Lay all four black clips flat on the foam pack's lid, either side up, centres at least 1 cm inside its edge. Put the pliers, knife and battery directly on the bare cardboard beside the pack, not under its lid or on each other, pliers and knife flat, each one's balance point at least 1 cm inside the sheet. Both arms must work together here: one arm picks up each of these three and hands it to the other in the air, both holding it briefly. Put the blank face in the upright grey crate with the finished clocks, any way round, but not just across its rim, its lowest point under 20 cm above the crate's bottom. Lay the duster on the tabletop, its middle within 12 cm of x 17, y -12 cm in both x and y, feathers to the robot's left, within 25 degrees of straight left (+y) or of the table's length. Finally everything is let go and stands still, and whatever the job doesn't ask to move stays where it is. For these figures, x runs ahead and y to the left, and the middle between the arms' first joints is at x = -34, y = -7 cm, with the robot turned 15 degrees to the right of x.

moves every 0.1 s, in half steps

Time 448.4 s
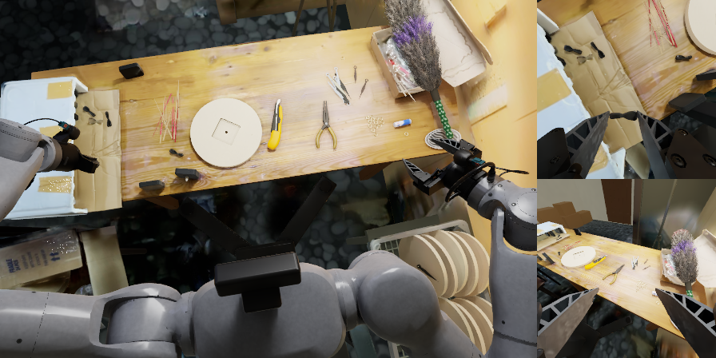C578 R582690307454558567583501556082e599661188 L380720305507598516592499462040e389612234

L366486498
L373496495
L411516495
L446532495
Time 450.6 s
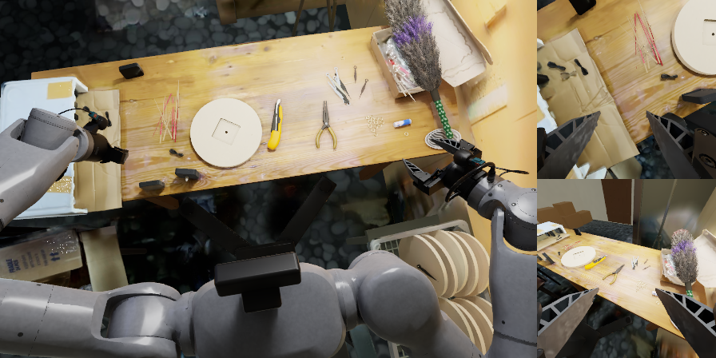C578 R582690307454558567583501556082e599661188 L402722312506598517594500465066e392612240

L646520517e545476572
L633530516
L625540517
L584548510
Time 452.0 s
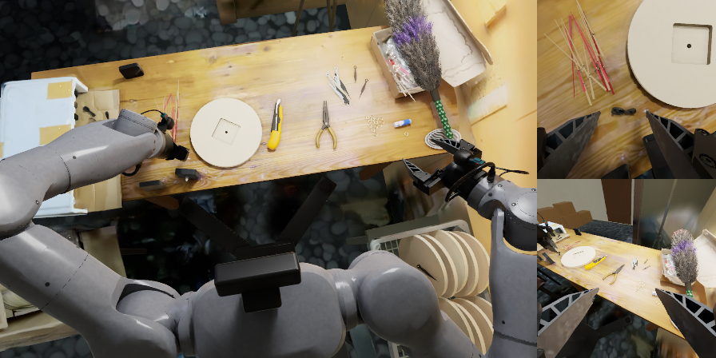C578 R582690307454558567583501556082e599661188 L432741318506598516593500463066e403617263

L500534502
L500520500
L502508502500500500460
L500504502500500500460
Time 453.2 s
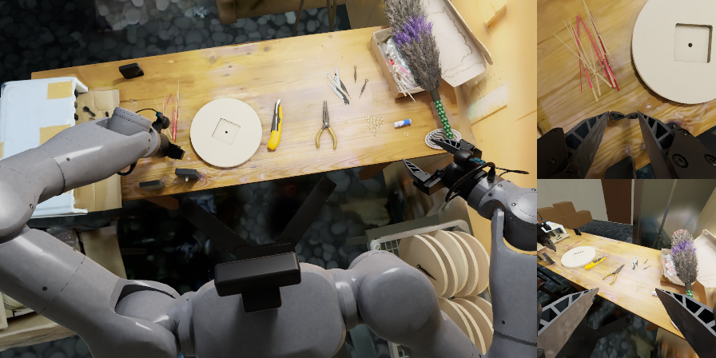C578 R582690307454558567583501556082e599661188 L428736318506599515593500464041e401615260

L394436522502490500490
L375454532504490501490
L363468532502488500490e489498482
L363470532500488500490e498500498
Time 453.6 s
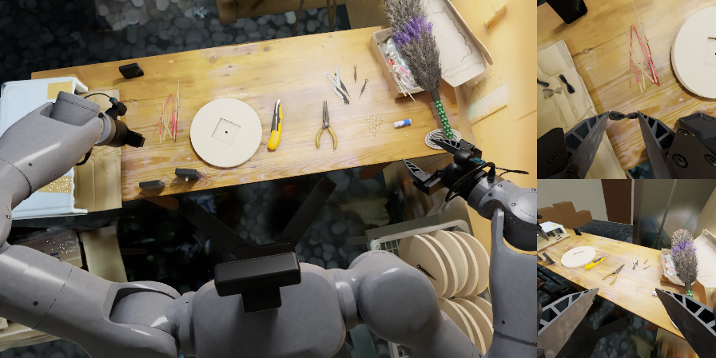C578 R582690307454558567583501556082e599661188 L404727323506598516595499470041e397613253

L359470533502488502490
L361470532502488502490
L362474530500488502490
L362476530500488502490
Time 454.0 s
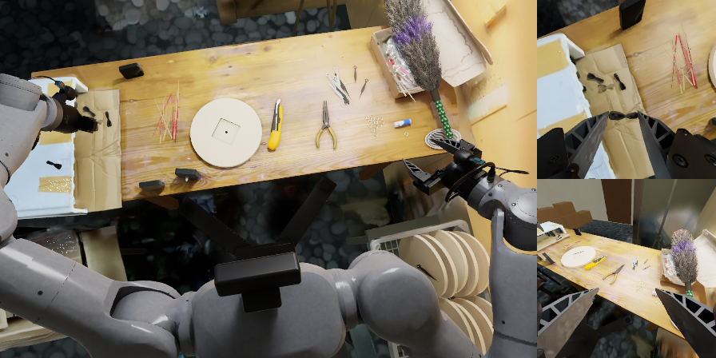C578 R582690307454558567583501556082e599661188 L377720330505598517597499476041e397618257

L368486529500490502490
L372496528500492502490
L411516517
L445534508
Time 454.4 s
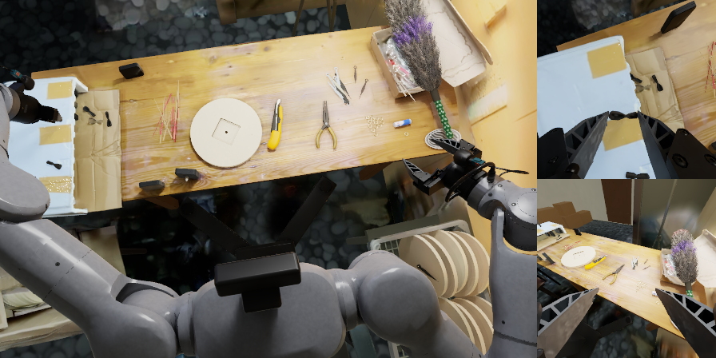C578 R582690307454558567583501556082e599661188 L356720334504598518598500481041e398631265

L481530502
L492518500
L502508502500500500518
L502504500500502500518
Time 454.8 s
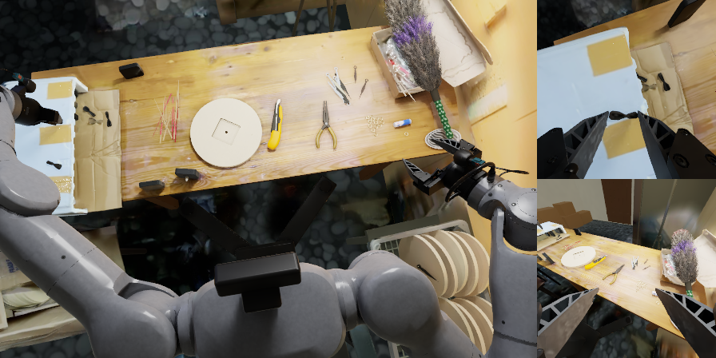C578 R582690307454558567583501556082e599661188 L355724334503598517598500481049e398636267

L500500500500500500516
hold
hold
hold
L502482500502498500500
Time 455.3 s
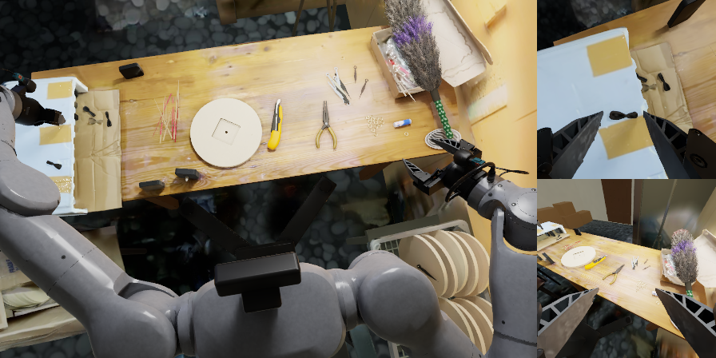C578 R582690307454558567583501556082e599661188 L355724334503598517598500481058e398634265

L502462500504496499500
L518452502519478498500
L531458498531460498500
L558480493530464494474
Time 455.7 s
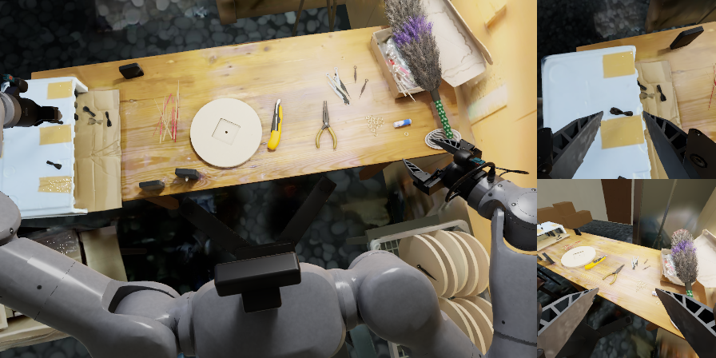C578 R582690307454558567583501556082e599661188 L357717334497595531600503500053e393623254

L562498496525472495474
L558512495523474496484
L554512496523474498500
L576530495530462504500e480510447
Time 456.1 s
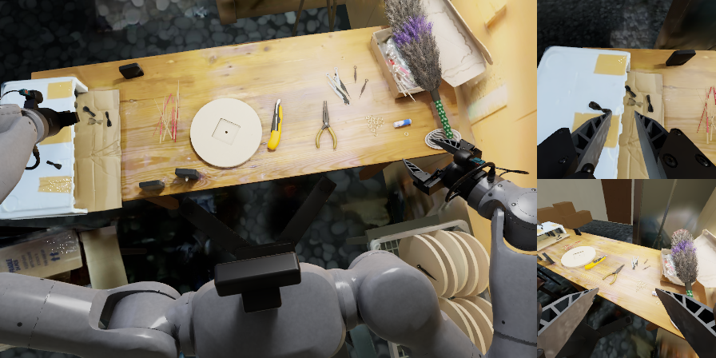C578 R582690307454558567583501556082e599661188 L367719334487588546597502523032e387622240

L597546493539450508500e483520470
L605568486527462505500
L591576492516476503500
L551562508505490503500
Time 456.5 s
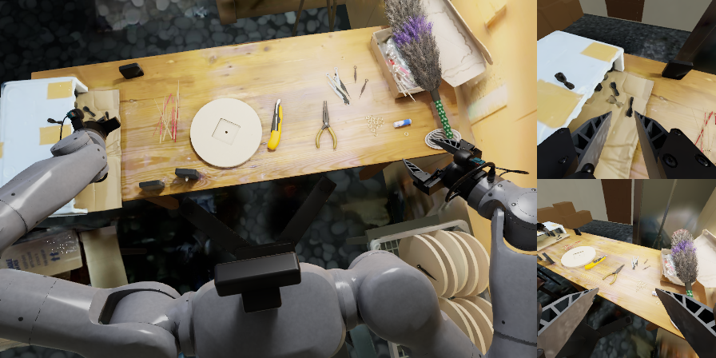C578 R582690307454558567583501556082e599661188 L383730334470576557588500547032e386626242

L524554511
L502524513
L501508504
hold
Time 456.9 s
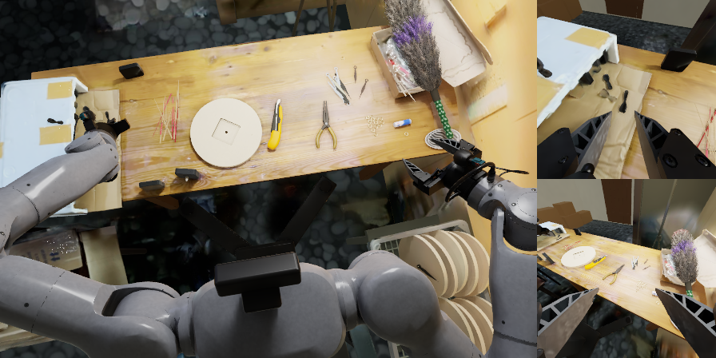C578 R582690307454558567583501556082e599661188 L385735336470577556588500547032e388629248

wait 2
L493516513500502500500
L485532524
L483540525
L485540524
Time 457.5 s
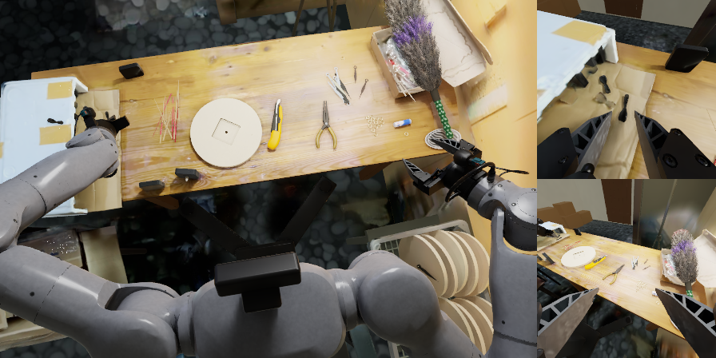C578 R582690307454558567583501556082e599661188 L383741340470577557589500546032e389631252

L491526516
L495516507
L499506504500502500468
L500504502500502500468
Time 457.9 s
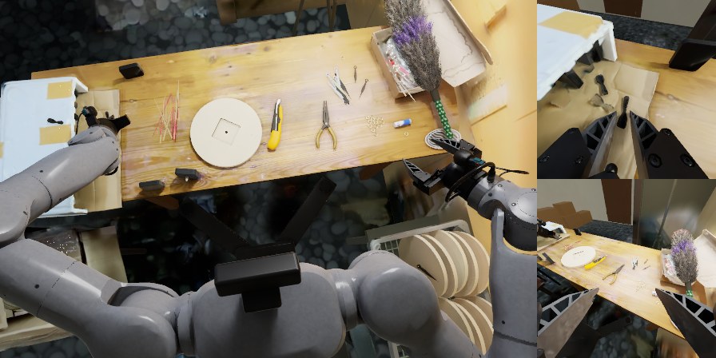C578 R582690307454558567583501556082e599661188 L382743342470577557589500546016e390634255

L498500502500500500482e507494507
L500500500500500500487e507492507
L500500498500500500487
L498500498500500500487
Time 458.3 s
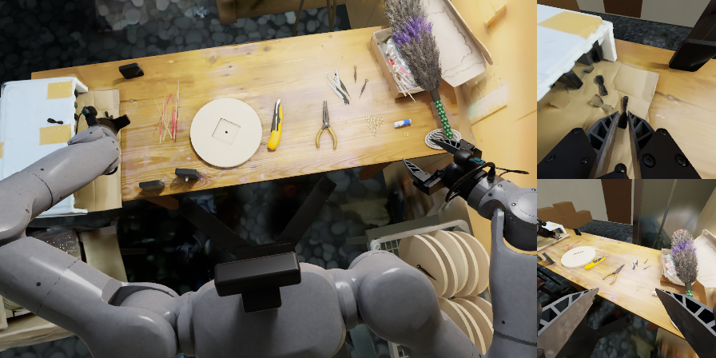C578 R582690307454558567583501556082e599661188 L382744342470577557589500546013e391633256

hold
hold
hold
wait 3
L502480502
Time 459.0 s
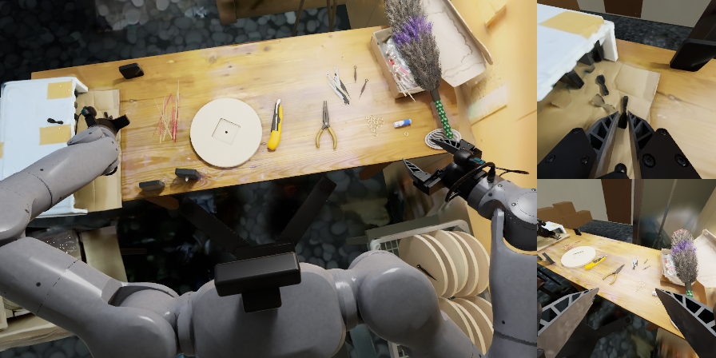C578 R582690307454558567583501556082e599661188 L381743342470577557589500546013e391632255

L502460502
L486426507
L474406509
L442398523
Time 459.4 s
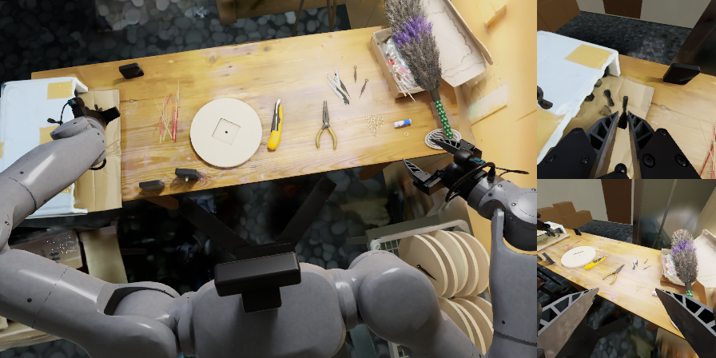C578 R582690307454558567583501556082e599661188 L379729343471577556589500545013e390626250

L420404533
L396422541e507478497
L389438543e511490516
L402480534
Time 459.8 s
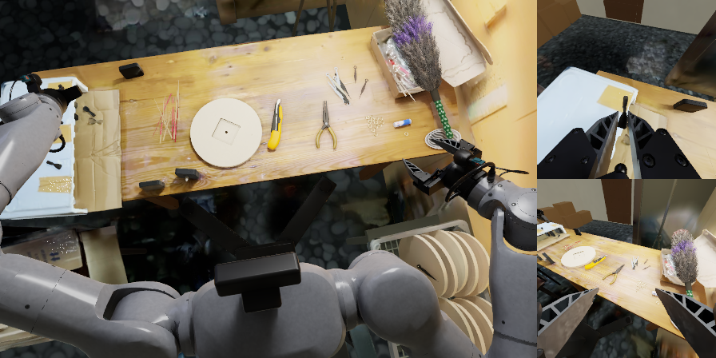C578 R582690307454558567583501556082e599661188 L360715351471577558589499546013e390623249

L419516527
L457544510
L479546502
L498534500
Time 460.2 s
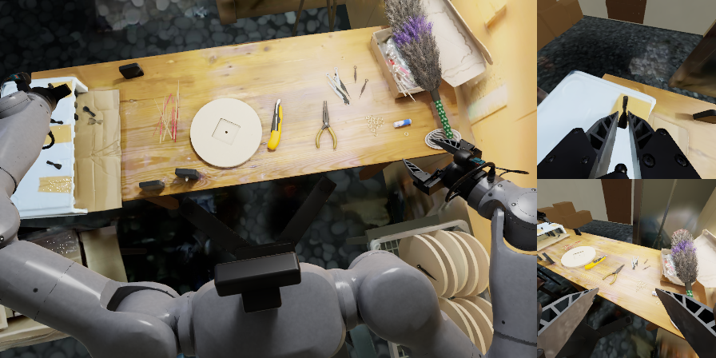C578 R582690307454558567583501556082e599661188 L352722353471577557589500546013e391628255

L498520500
L500508502500500500518
L498504502500500500518
L498502500500500500515
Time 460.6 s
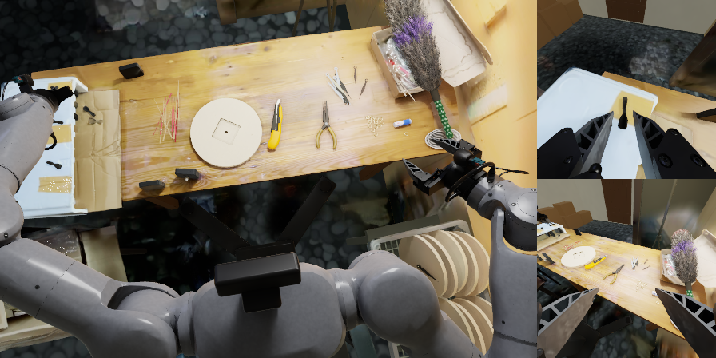C578 R582690307454558567583501556082e599661188 L352724353471577557589500546028e391629255

hold
hold
hold
L502478500502496500500
L504454499504490503500
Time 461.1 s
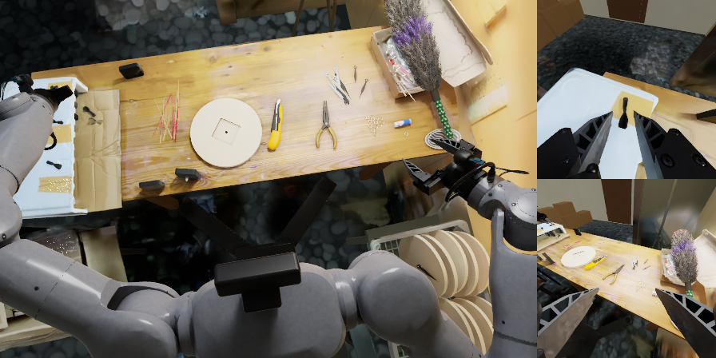C578 R582690307454558567583501556082e599661188 L352722353469576556588500548030e392628255

L533452488515466509500
L562466476522444514500
L612518461520440514500
L626548462519440518500
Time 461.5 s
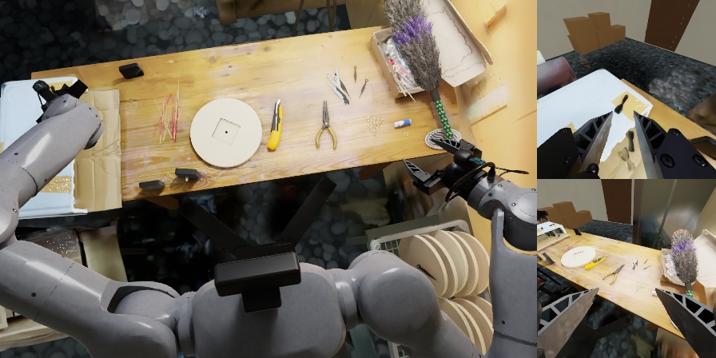C578 R582690307454558567583501556082e599661188 L363717348437561548560499580030e394625257

L615592464506462513500
L589608475500480508500
L535590487499490504500
L508570500
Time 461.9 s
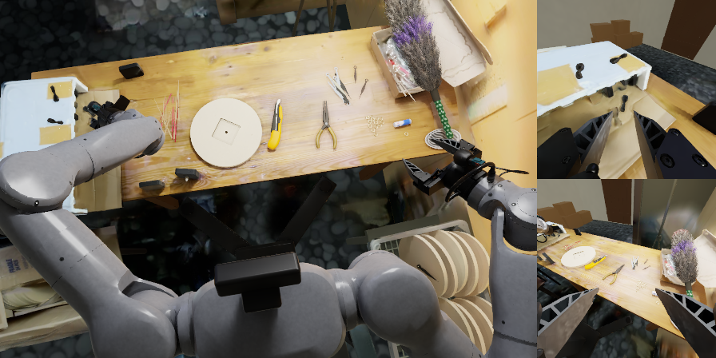C578 R582690307454558567583501556082e599661188 L377734344428557540548500588030e404635272

L491532502
L498512500
hold
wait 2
L486512509
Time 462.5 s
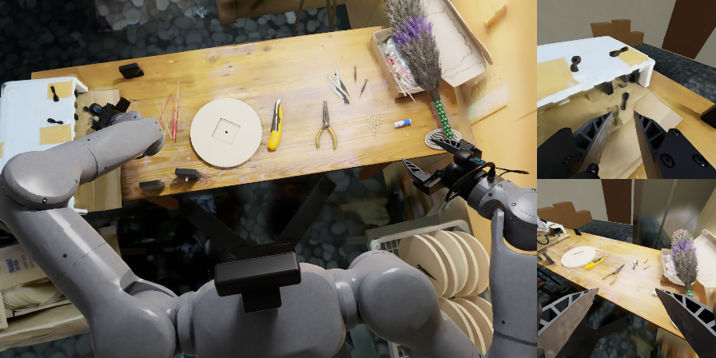C578 R582690307454558567583501556082e599661188 L376737344428557539548500588030e404639273

L470524517
L464530515
L465530513
L478520510
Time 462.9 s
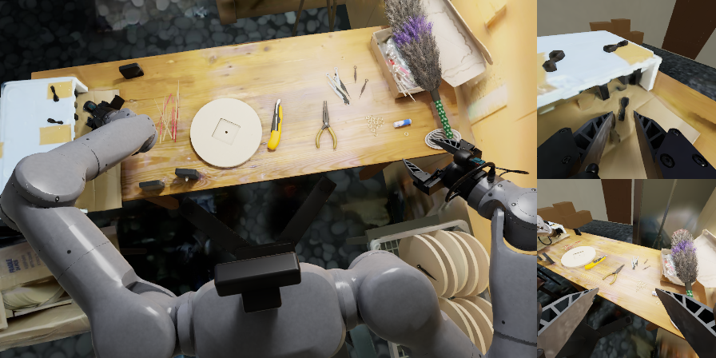C578 R582690307454558567583501556082e599661188 L370742348428557539548500588030e404644273

L487512504
L495506503498500500470
L498504500498498500470
L500502500500498500483
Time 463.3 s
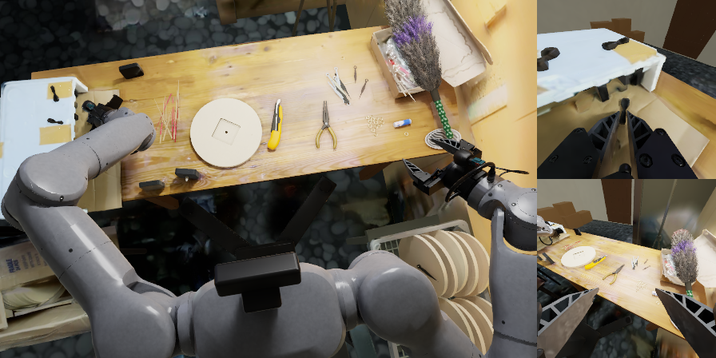C578 R582690307454558567583501556082e599661188 L369743348428557539547500588010e404645274

L500502500500500500490
L500500498500500500490
L498500498500500500490
R494478501 L514488491
R489456502498504500500 L528478483
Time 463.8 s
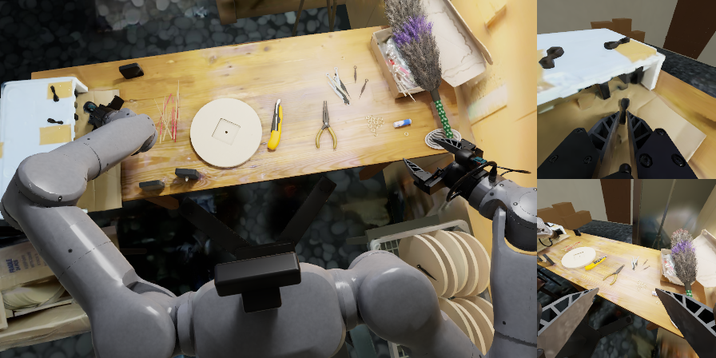C578 R582687307455559567584502555082e600661188 L371742347428557539547500588010e404643273

R458480524495516495470 L552454474500504500490
R432518544492528490470 L568436465
R429534549491520494482 L570412467500508500490
R451532551495510497500e542496557 L563392472500510500490
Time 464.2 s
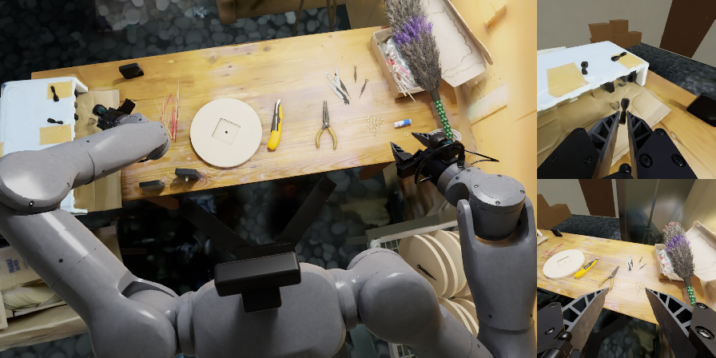C578 R573690316470564570592501539053e603666195 L383729340429558541550501586010e403631269

R469534555496510497500e547474560 L494402470502510500490
R472546549493510496500 L433424468502512498490
R459542545492508498500 L383462452500508500490
R451534543494508499500 L377482453502506500490
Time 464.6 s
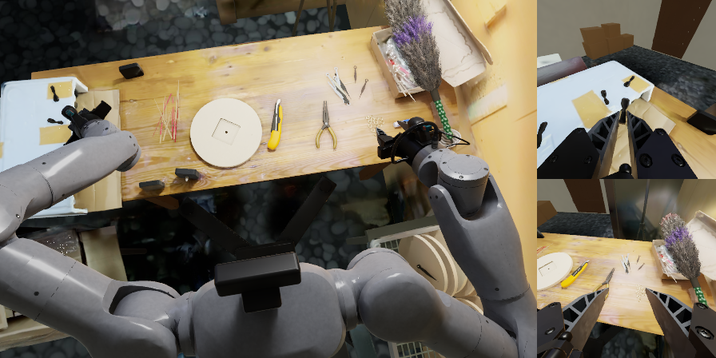C578 R568698326477568570596501530053e611663208 L370717334433557547558501581010e394621254

R445532540496508497500e540464587 L372498448500506498490
R443532540496506497500e538452597 L371500452500506498490
R412552532491510496500 L376506455
R384560532489514496500 L388514459502500500490
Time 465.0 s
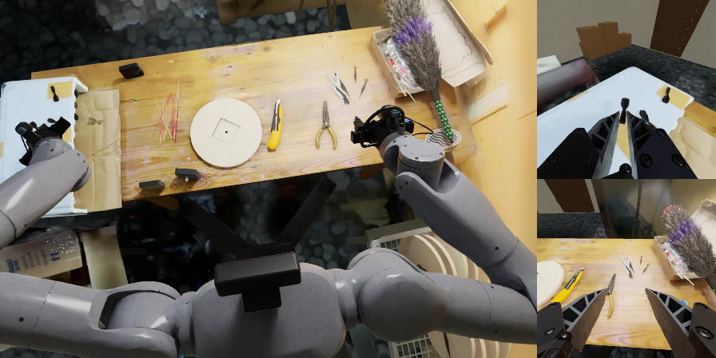C578 R556706334486570570599502517053e617656229 L346718325436558551562500578010e386623239

R396542512491504494500 L424524471
R433522499495496493500 L455532479
R458512496498502498500 L485528493
R460514494 L495518497
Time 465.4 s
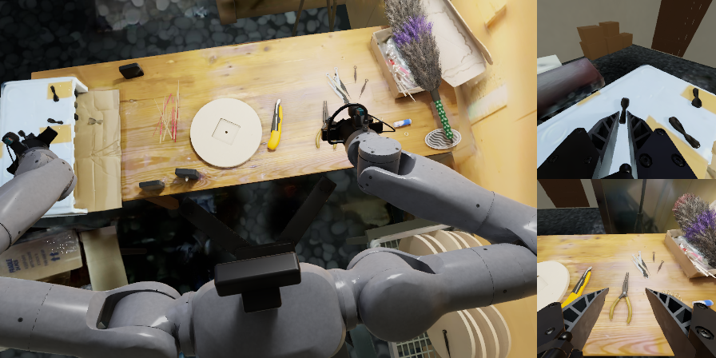C578 R543711335490572568599501514053e616647253 L338723322436558550562500579010e384626237

R447520491496504499500 L500508502500500500518
R437524490492508498500 L500502502500500500518
R405530463491512496500 L500500502502500500514
R383532440489520496500
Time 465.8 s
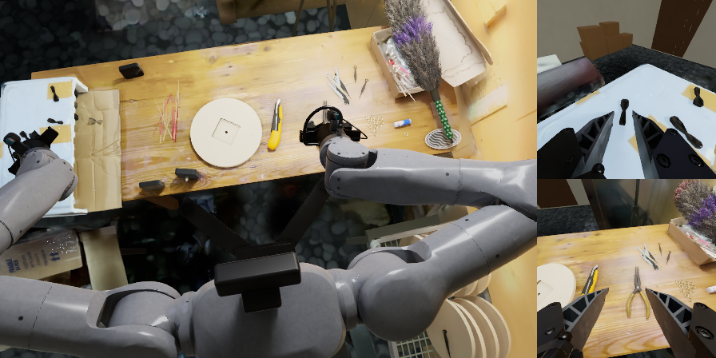C578 R531715331499576565600502500053e604641275 L338724322436557550562500579026e384627237

R372544424484520497500
R377550429484524499500
R388566470486516499500
R388578508492506500500e352522567
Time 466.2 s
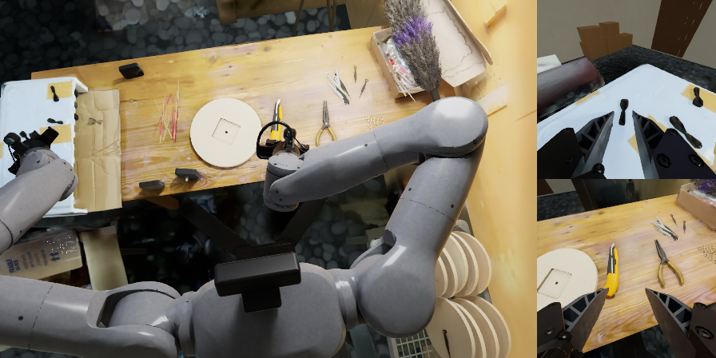C578 R509726322509582557599501483053e575643300 L338724322436557551562500579026e384627237

R432570525e397506537
R466550528
R491526516
R497512504
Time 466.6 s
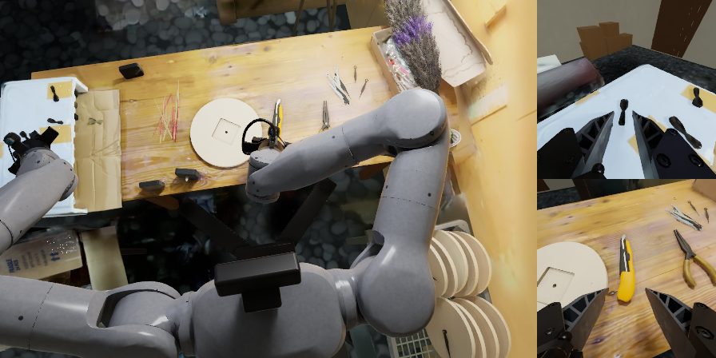C578 R502735326510582556598500483053e563644304 L338724322436557551562500579026e384627237

hold
hold
hold
R501518515500500500488 L500474500
R502534529500500500488 L500448500
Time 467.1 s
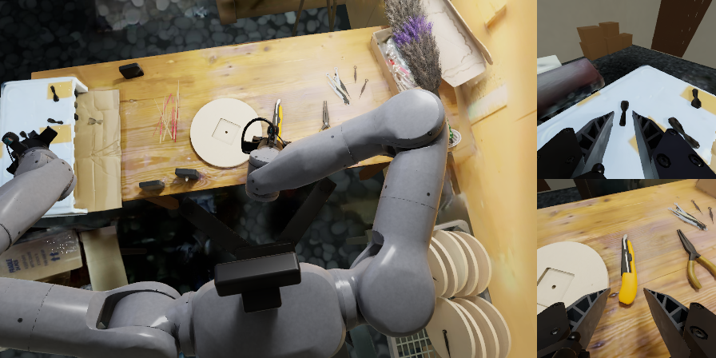C578 R502737328509582557599501483045e563645304 L338721322436557551562500579026e384626236

R506544532500500498493 L500432502
R507542528e487508504 L498434500
R505530517e487500504 L498460500
R504514511 L500484502
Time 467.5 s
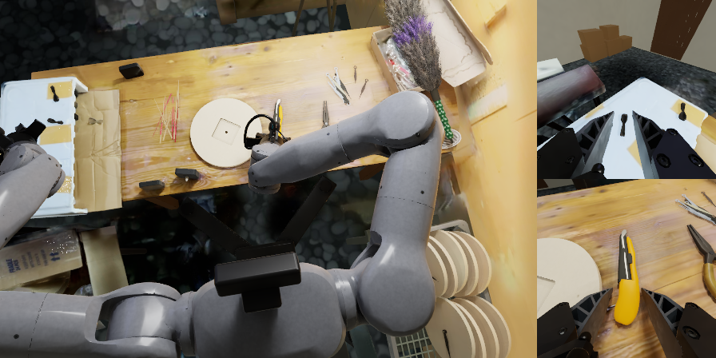C578 R503744333510582557599500483041e562648305 L338711322436557551562499579026e385621231

R501504506500500500460
R502502502500502500460
R502502500500502500470
R500502500500500500470
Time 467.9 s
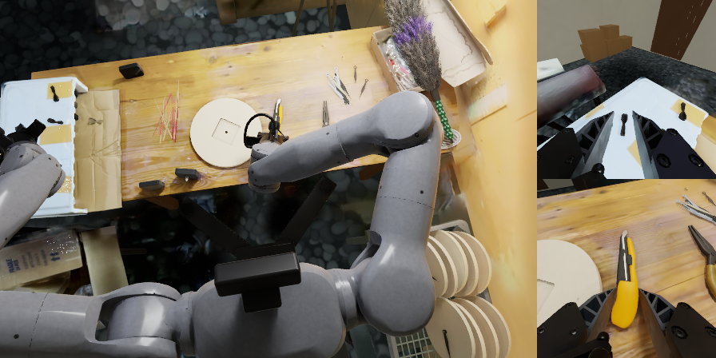C578 R503744333510582557599500483030e561648305 L338711322435557551562499579026e385621231

R500500500498500500470
hold
hold
hold
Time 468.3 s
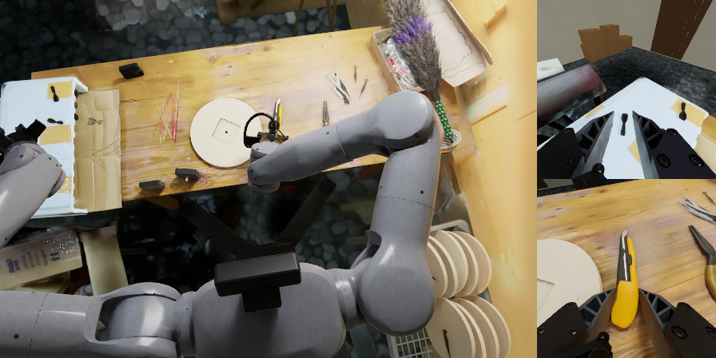C578 R503744333510582556599500483030e562647305 L338711322435557551562500579026e385621231

hold
R498482500500490500490 L512498500500500500523
R496462497500478500490 L525498499498500500523
R490452500502454502490 L555496501500510500513
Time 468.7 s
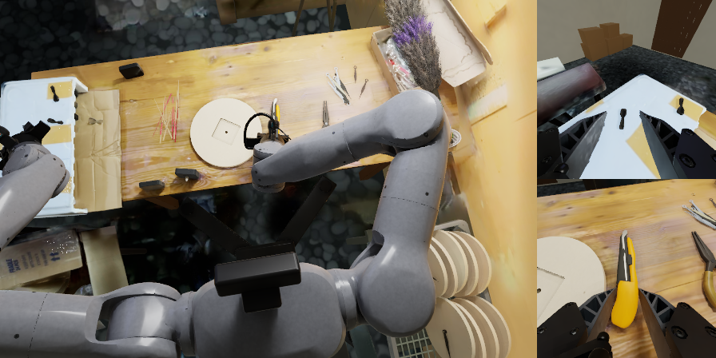C578 R501740332502582556600500497030e565644304 L342712322436558551563501578048e385619231

R484454501502436502490 L578494505500516498500
R486458497502428500490 L610496501497540495500
R482458497502424500490 L627492505495560495500
R481458494502424500490 L627494497491570494500
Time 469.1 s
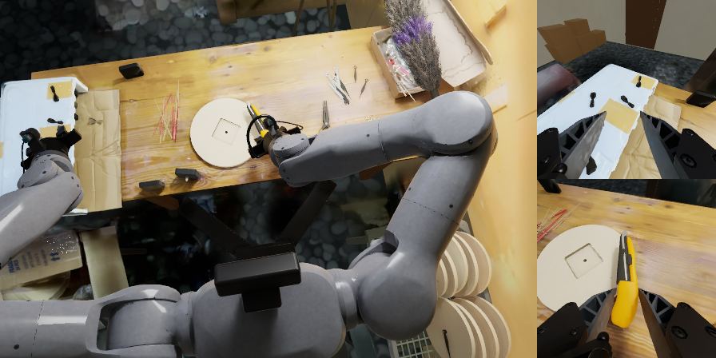C578 R495733330471583548586501550030e577634298 L365712322458562567585500553048e388614227

R478458498504424501490 L622490500491576494500
R476460497504424501490 L615490496489576496500
R477464502502426498490 L613490496488576500500
R475464501502426498490e504482491 L615492498489576502500e512484502
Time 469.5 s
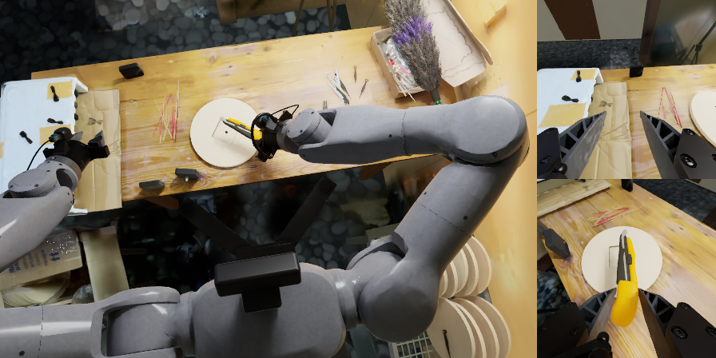C578 R489727326449582524544501590030e582627294 L392711322501569573600500498048e392606225

R471464500504424499490e489488502 L615494498489576502500e504496511
R465464499504426501490 L616490503489578502500
R466466497502428500490 L616494501489578504500
R462466497502446500490 L616496501491578506500
